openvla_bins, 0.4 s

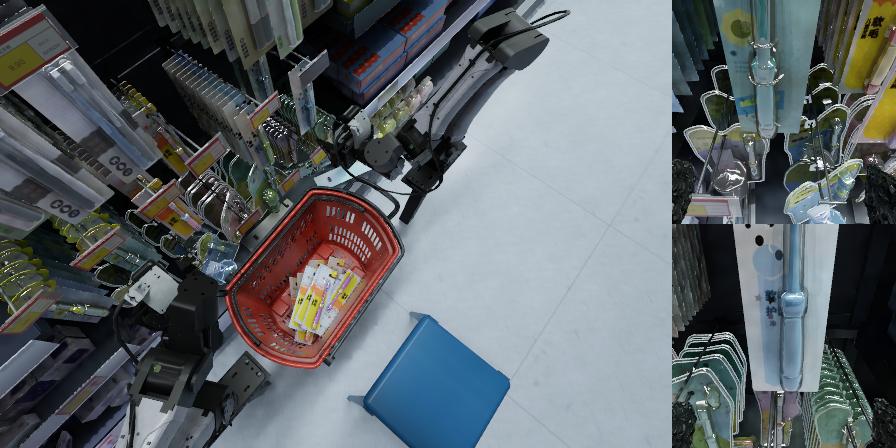R -10 -226 806, -76 -55 35, 64 -73 25, 84. L -333 109 638, -68 -41 61, 67 -69 27, 83. Camera 1239, 0 -36 -93

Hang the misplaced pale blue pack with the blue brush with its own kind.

done
